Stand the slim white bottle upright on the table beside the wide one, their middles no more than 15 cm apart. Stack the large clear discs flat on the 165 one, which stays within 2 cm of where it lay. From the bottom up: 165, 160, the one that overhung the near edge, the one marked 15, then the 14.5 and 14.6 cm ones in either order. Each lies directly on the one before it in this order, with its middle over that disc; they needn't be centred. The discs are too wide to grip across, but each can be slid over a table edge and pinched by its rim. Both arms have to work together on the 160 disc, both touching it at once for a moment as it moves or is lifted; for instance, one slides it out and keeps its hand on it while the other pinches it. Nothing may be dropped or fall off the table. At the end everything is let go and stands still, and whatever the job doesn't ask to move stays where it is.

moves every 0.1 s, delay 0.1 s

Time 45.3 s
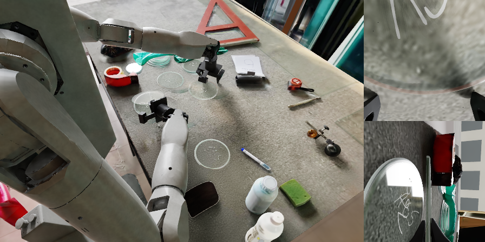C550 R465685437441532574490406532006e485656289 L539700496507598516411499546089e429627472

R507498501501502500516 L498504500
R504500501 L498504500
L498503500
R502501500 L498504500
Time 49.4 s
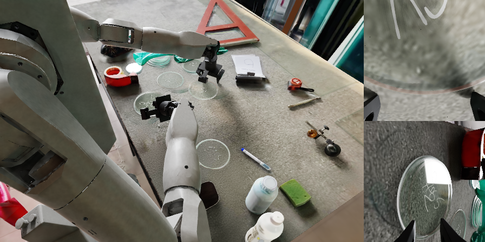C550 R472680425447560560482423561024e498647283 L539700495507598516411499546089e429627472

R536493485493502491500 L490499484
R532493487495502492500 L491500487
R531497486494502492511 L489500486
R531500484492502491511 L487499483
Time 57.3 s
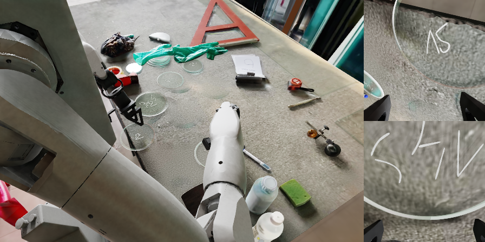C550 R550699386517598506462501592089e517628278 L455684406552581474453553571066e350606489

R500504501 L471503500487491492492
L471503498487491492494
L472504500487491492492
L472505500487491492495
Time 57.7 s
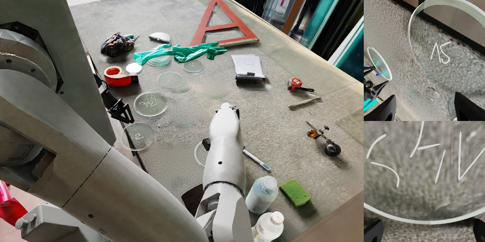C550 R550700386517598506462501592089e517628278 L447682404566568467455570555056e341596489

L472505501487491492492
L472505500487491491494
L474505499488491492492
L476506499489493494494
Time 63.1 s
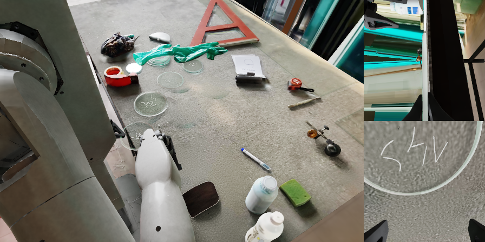C550 R489685360516592535472471591076e496617235 L440698400593501464499600501005e331620469

R485500476516506504495 L497501498
R486500475515506504491
R485500474515506504494 L501500502
R484501475515505504491 L502500502
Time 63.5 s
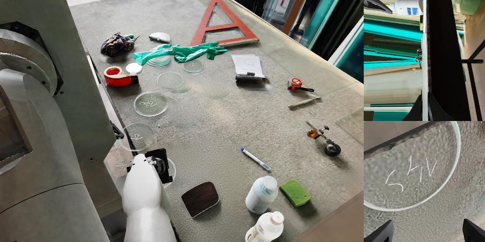C550 R484684355515582555480448583066e491605223 L438699399593502463498600500005e330620468

R484501476515505504495
R484501476515505505491 Le493501493
R485502476515506505494 Le493501493
R485503476514506505491 L498501499
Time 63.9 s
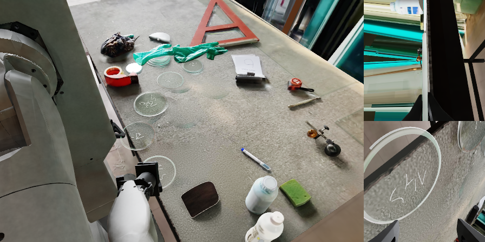C550 R477682349515565574489427567055e486593215 L439699400593501463499600501005e330620468

R484502478514506505495 L497501498
R485501480514505505492 L501499502
R487502483512505504494 L502500503
R491503486509504503500 L501500502
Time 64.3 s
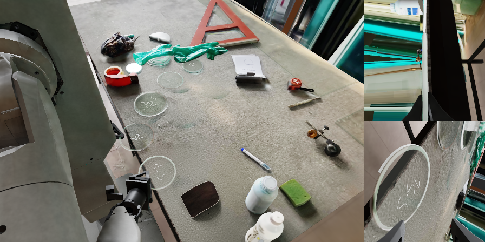C550 R471682341519546587500412547042e483589212 L439699399593501463499600500005e329621467

R493501490508503503495 Le494501494
R495500492507502502500 Le493501493
R495501493505502502500 L498500498
R495501494505502502500 L499500497
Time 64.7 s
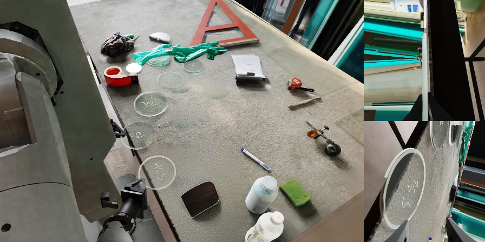C550 R468682337521537590503407538037e482588211 L439699400593501464499600500005e327621466

R496500496504501502500
R496500496504502502500
R497499495505502502500 L501500501
R497500497503501502500 L501499501
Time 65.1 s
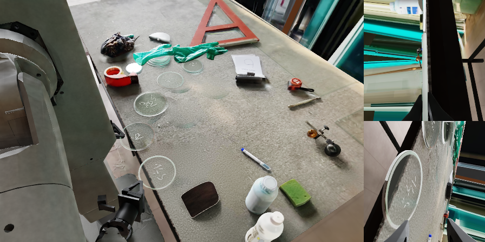C550 R467681335522532592505405531037e481589211 L439699399593502463498600500005e327621465

R499502498 Le495501494
Le495501494
hold
R501499501 L498500498
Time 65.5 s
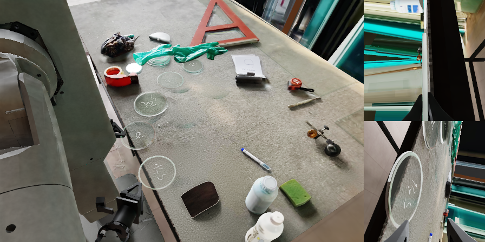C550 R466682334523531592506405530037e480590211 L439699400593501463499600500005e326621464

R501499501
L502500502
L502500502
hold
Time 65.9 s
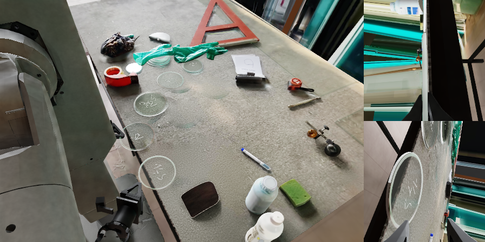C550 R466682334522531592507405530037e480590211 L439699399593501463499600500005e326621464

hold
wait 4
R500506501503500499500 L500490500
R499512502507500498500 L499479500
R498520503509500498500 L499466501
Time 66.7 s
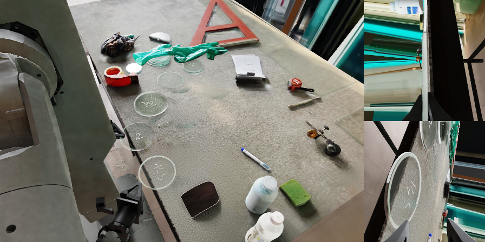C550 R467684334523526594505404526037e480593212 L439695398593501463499600499005e326619465

R497523504511500498500 L499463506
R496522503511500498500 L499468507
R497522505510500498500 L502477518500499503495
R498521508510500498500 L504486530500498506495
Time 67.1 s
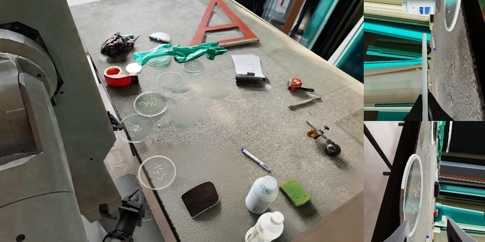C550 R466691335523513597503401513037e476603214 L440684400593501463498600499005e325611471

R500520510510500497500 L505490537501498506495e501470519
R501513514507500498493e483527509 L506492539501498506495e502472518
R502506518503500499493e485519505 L504496536500498507495
R499502517 L502499533500498508495
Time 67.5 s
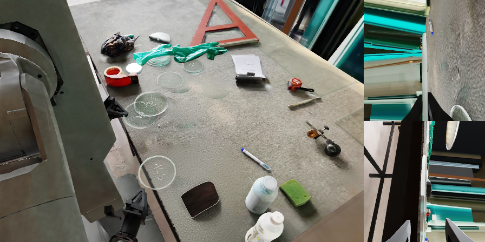C550 R469697341524500597498400500030e472614219 L444680416594510468489599499005e326601478

R493503508 L501499522500499505495
R498501508 L504497524500499504495
R501500511 L506496530500498505495
R502500515e492510503 L509496538500497506495
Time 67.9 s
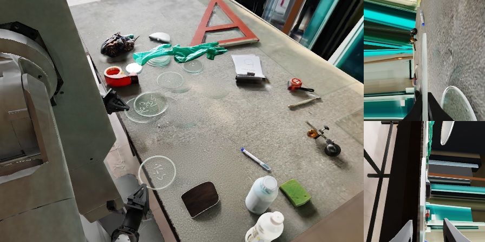C550 R468698343524502597500400502030e470617220 L444681425594517470481598497005e328594483

R501499511e490508502 L506496528502499504495
R499499505501501500470 L506496527502499504495
R492502499500499501470 L505498531500499506495
R493501498500499501484 L507497536499498507495
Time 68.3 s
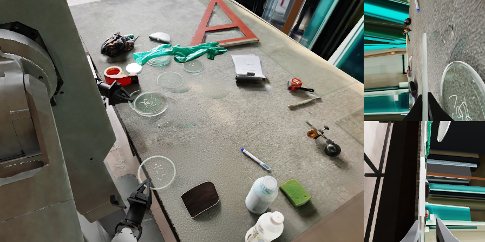C550 R469698347524501597499400501011e468619220 L446680435593523472475597497005e331587487

R498498500501500500496 L508502537502498505495
R500498501501500499496 L508509533502498504495
R500498501 L503517519501499503495
R500498500e491501497 L501518506
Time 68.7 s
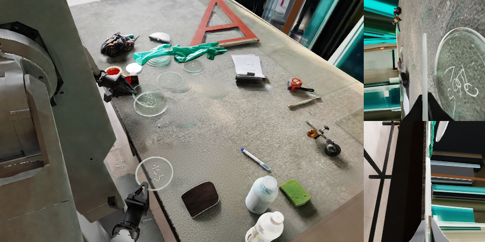C550 R468699346524502597500400502005e467619220 L448683449592531475468595498005e333583489

Re491500497 L501511500499499500521
R497501499 L501504499499499500521
R493502500 L500500501500500500516
R502499502 L500500503
